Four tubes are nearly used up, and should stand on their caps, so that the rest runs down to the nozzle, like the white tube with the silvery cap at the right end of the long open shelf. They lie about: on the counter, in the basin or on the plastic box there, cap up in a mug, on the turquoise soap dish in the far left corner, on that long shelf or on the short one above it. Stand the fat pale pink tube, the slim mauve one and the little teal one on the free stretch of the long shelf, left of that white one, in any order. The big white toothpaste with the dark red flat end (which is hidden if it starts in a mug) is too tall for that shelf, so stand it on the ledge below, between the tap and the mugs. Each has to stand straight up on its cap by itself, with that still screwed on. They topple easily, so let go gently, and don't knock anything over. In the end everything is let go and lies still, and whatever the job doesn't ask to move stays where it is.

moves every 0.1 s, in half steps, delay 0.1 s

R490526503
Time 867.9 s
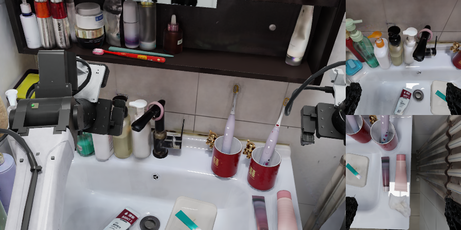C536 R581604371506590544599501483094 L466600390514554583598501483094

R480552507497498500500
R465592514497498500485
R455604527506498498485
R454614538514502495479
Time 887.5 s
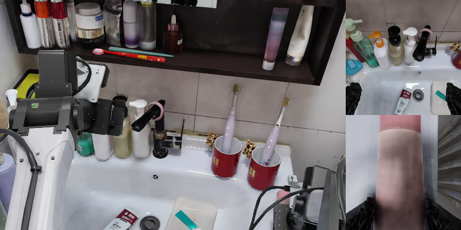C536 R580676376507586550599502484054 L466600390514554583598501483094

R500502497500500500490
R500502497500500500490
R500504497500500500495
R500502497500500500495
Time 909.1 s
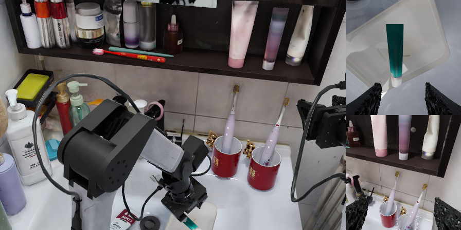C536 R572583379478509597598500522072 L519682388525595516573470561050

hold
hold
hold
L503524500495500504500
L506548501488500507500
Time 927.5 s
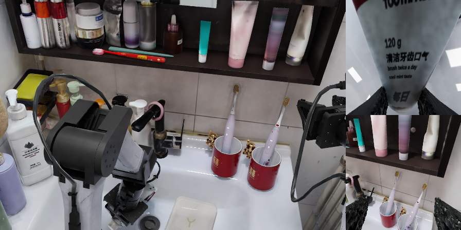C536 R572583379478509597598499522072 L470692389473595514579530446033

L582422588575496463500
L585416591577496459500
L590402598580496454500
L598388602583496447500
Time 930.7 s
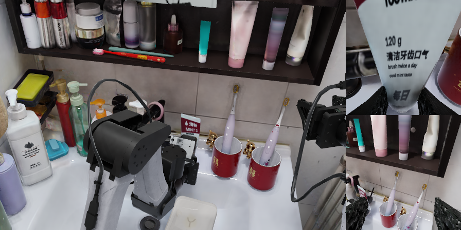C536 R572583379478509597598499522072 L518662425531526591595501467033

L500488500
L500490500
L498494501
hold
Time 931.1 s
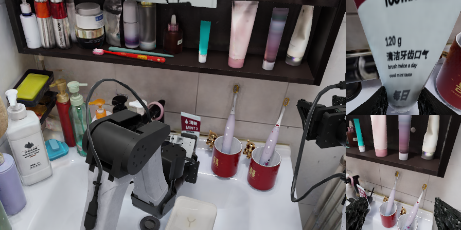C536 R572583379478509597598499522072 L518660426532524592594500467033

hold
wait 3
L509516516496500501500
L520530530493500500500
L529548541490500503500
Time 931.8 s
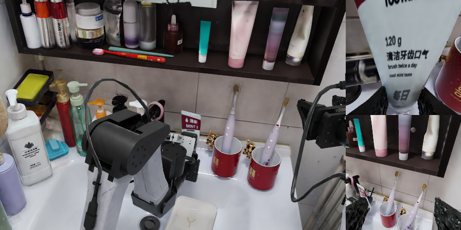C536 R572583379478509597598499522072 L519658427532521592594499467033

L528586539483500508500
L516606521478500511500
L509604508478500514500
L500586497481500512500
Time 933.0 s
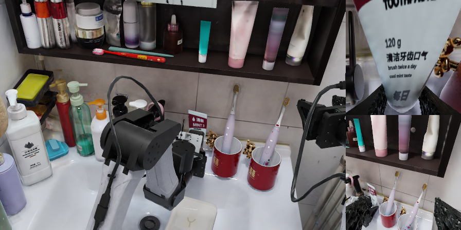C536 R572583379478509597598499522072 L524665435532524592594498467041

L496546491488500507500
L495544484489502508511
L497542477489502508511
L491538462487502510508
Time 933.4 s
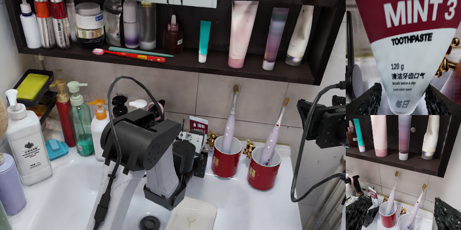C536 R572583379478509597598499522072 L525665435533524592594498467053

L483534448484504509500
L471528429483504511500
L467518420486504511500
L468522421486504511500
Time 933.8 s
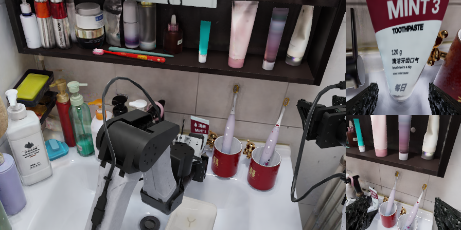C536 R572583379478509597598499522072 L523664429534526591594499466057

L471528426486504511500
L478534449486502511500
L483538465487502510500
L487540477487500510500
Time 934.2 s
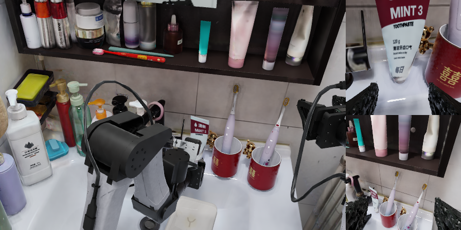C536 R572583379478509597598499522072 L521661421535527590593499464057

L486546478487500510500
L486546478487500510500
L486546478487500510500
L489538483489500508500
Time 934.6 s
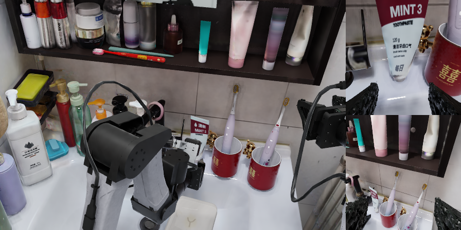C536 R572583379478509597598499522072 L520662420535528589593499464057

L493530490490500507500
L495524494492500506500
L496522495494500505500
L496518495495500504500
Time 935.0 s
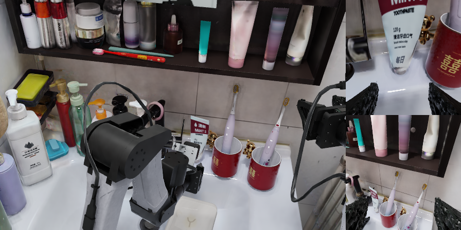C536 R572583379478509597598499522072 L519664419535531589593500463057

L498514497
L499512498
L499510498
L500508500
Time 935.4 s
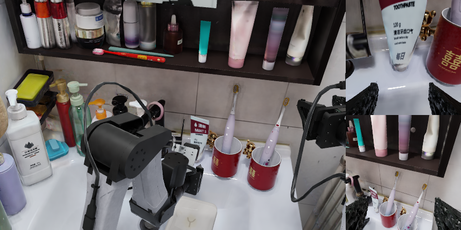C536 R572583379478509597598499522072 L519665418535532588593500463057

L500504500
hold
hold
hold
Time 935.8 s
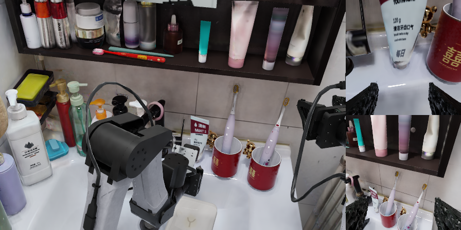C536 R572583379478509597598499522072 L519666418534533588593500463057

hold
hold
hold
hold
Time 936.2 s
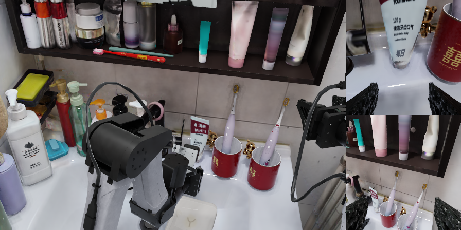C536 R572583379478509597598499522072 L519666418534533588593500463057

hold
hold
hold
hold
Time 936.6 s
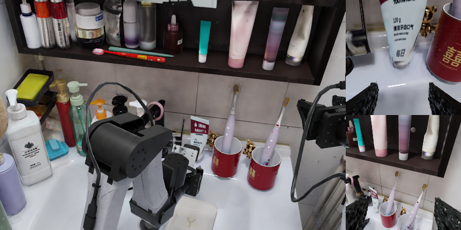C536 R572583379478509597598499522072 L519666418534533588593500463057

hold
hold
hold
hold
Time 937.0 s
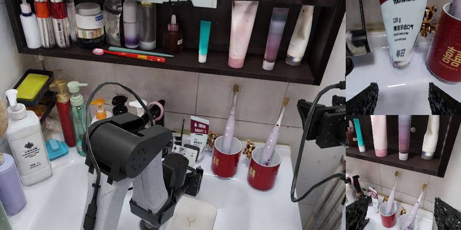C536 R572583379478509597598499522072 L519666418534533588593500463057

done
